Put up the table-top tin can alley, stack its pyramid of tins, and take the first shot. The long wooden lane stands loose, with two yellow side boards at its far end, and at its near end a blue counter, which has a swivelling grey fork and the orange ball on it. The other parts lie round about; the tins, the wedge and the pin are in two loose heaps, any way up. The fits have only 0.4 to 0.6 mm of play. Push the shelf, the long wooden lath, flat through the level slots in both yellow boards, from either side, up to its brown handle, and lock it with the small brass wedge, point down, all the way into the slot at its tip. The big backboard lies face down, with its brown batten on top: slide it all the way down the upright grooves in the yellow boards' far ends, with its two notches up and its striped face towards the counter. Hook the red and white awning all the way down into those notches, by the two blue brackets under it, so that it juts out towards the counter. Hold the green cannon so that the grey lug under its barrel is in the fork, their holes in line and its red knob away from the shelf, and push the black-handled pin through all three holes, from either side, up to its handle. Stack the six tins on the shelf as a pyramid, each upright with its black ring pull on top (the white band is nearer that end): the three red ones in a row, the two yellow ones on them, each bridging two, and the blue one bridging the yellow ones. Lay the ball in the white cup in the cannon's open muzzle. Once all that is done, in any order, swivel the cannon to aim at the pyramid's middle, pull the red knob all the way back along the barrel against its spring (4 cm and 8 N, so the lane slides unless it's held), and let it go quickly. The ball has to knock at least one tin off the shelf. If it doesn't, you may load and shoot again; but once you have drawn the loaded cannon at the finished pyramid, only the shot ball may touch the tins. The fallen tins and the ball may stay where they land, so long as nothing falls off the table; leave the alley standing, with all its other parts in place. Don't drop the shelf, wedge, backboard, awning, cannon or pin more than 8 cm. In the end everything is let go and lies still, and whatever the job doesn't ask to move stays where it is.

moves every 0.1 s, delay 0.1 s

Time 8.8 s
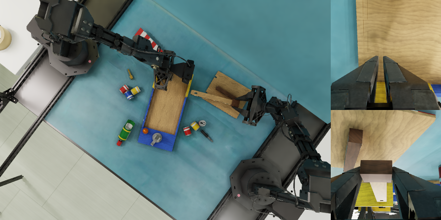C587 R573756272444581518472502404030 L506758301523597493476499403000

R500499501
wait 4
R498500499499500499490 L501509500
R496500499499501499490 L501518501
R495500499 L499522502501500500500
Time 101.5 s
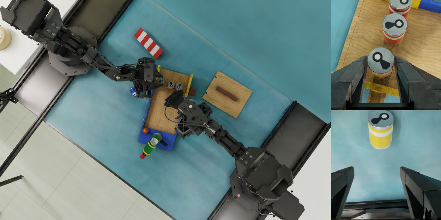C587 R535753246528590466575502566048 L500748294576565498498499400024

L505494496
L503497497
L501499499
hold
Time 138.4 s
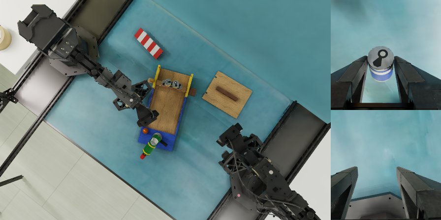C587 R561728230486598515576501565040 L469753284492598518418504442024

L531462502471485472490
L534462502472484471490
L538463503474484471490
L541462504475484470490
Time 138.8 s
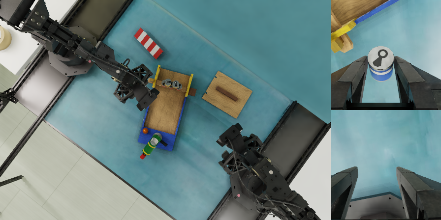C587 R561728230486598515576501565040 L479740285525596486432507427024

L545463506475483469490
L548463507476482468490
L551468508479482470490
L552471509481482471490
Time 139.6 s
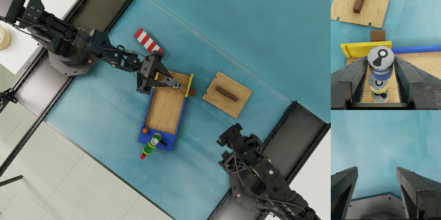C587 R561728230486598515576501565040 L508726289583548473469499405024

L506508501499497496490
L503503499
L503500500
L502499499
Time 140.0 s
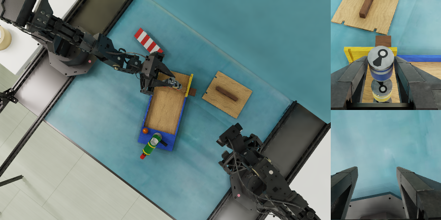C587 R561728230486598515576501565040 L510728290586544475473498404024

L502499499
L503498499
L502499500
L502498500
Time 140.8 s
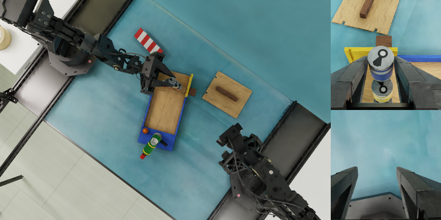C587 R561728230486598515576501565040 L510729290586544475473499404024

L501498500
L501498500
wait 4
L500504500500500499490
L500508499501500498490
L499512500
L497513500
L495512502
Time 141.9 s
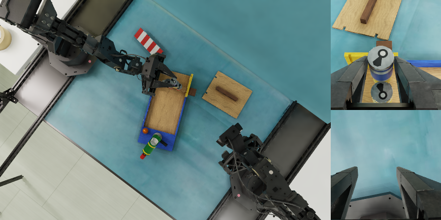C587 R561728230486598515576501565040 L512729289588541476473500404024

L495509501
L496508502
L496508502
L496507502
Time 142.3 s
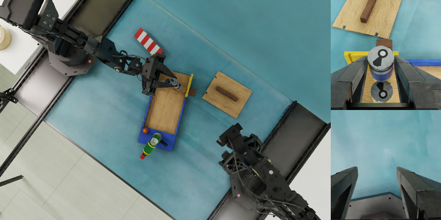C587 R561728230486598515576501565040 L512730289588541476473501404024

L496507502
L496506501
L497504501
L499503501500500501516
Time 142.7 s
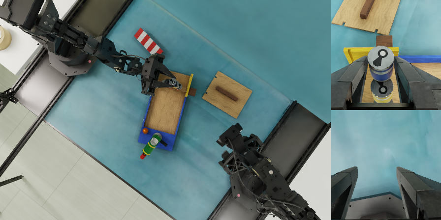C587 R561728230486598515576501565040 L511731290587542476473500404024

L500500500499500500516
L500500500500500500514
hold
hold
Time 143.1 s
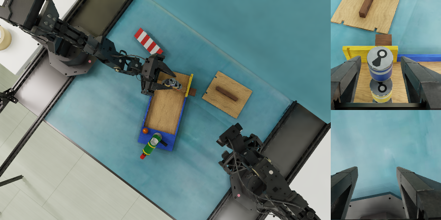C587 R561728230486598515576501565040 L511732289587542475473500404039

hold
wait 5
L493491502
L486484504
L493468502
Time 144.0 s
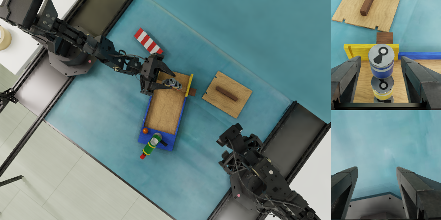C587 R561728230486598515576501565040 L509731290587543476473500404039

L503459499499501500500
L531471493500502504500
L556484490501502507500
L571503491502502509500
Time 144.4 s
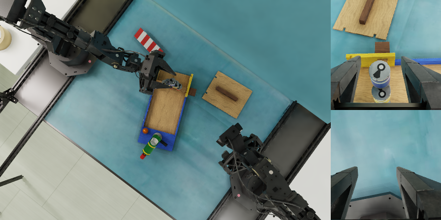C587 R561728230486598515576501565040 L513722288585547474470501405039

L573513490503503510500
L573518490503504509500
L572519490502505509500
L571521490501505507500
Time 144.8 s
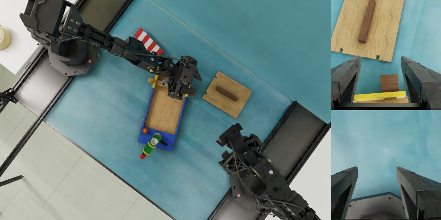C587 R561728230486598515576501565040 L536729284576559473465502406039

L570521490500506506500
L569524491500507505500
L568524491500507504500
L559523494500507502500
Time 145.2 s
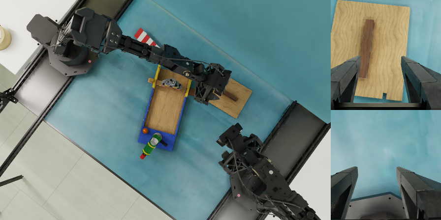C587 R561728230486598515576501565040 L559741280567567467457499410039

L551521496501507501500
L535512499500506501500
L523504501500504500500
L514492502
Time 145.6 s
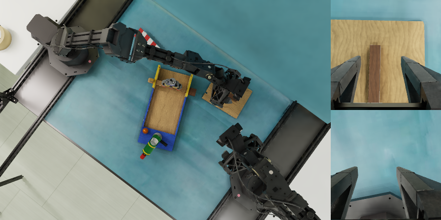C587 R561728230486598515576501565040 L573754277559571463449498414039

L510485503
L508482503499500497500
L507482503499499497500
L507482504499499497500
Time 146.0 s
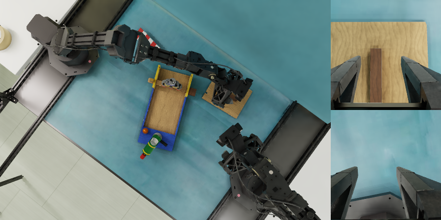C587 R561728230486598515576501565040 L574756277558572462447498415039

L507482504499499496500
L506484504499499497500
L505485502
L503487500
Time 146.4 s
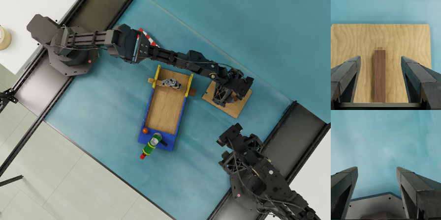C587 R561728230486598515576501565040 L576754278559571462448498415039

L501490498
L501491498
L501493498
L500496499
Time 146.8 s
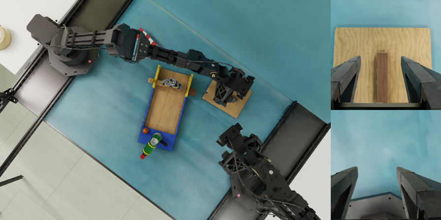C587 R561728230486598515576501565040 L576752278560571462448499415039

L500498499
hold
hold
hold
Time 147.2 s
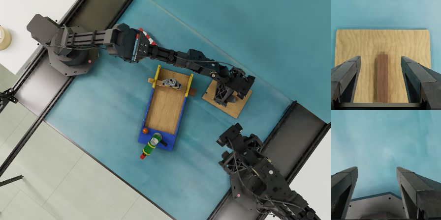C587 R561728230486598515576501565040 L576751278560570462448499415039

hold
L499502499
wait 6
L500504499
L500507500
L499518499
L499528499
L498537500
L497545501501499503500
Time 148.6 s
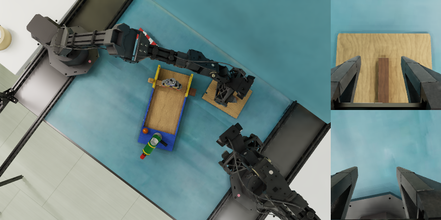C587 R561728230486598515576501565040 L577752278562568462448499415039

L496541501501499504500
L496534501501500503500
L495527500501501503500
L496522501
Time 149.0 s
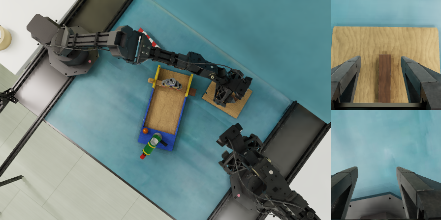C587 R561728230486598515576501565040 L578759278563568462449499414039

L495520500501500503500
L496519500501500503500
L495519500501501503500
L496519501
L497514500
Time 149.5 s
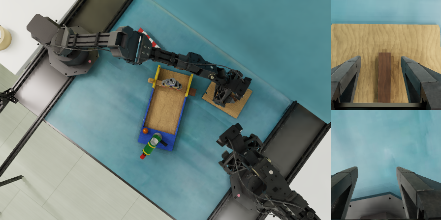C587 R561728230486598515576501565040 L577761278562569462449499414039

L498509500
L499504500500500501460
L499502499500500500460
L500500499500500500475
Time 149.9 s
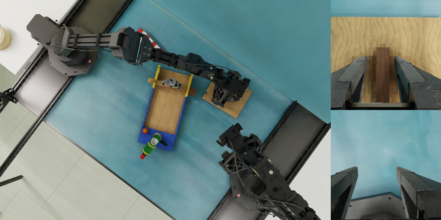C587 R561728230486598515576501565040 L577764278560570462448499414019

L501500501500499500487
L500500500500500500487
L500500500500500500487
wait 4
L500496500
L500492500
L499477499498499501490
L498463500496497502490
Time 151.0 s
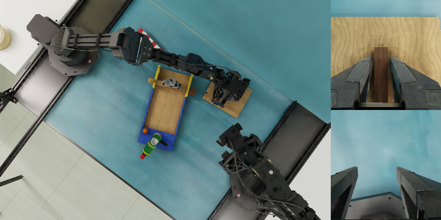C587 R561728230486598515576501565040 L576764278560571463449498414014

L488442504488489509490
L479425510482482514490
L466423517480478519490
L458431526480475522490
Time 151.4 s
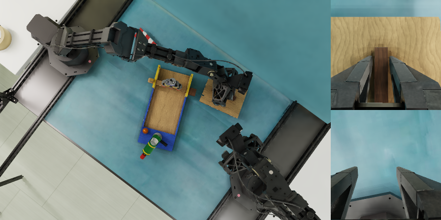C587 R561728230486598515576501565040 L569750278554574460464477409014

L451444530482474525490
L447451529483474526490
L445460528485473527490
L443467527486473528490
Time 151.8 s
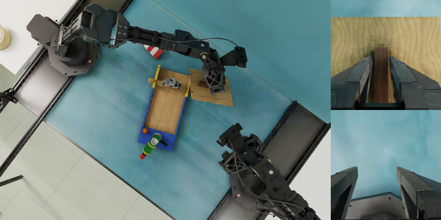C587 R561728230486598515576501565040 L552734286541581458507451413014

L444475526487473528490
L445479525489473529490
L448487525491472530490
L450493524492473530490
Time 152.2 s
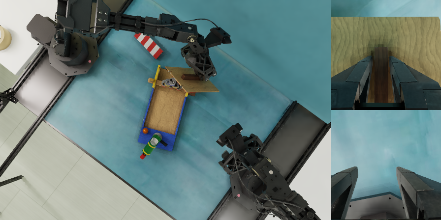C587 R561728230486598515576501565040 L533727294524587457554451432014

L453504521494474532490
L457511520495474533490
L468520515497478531490
L476524511498481528490
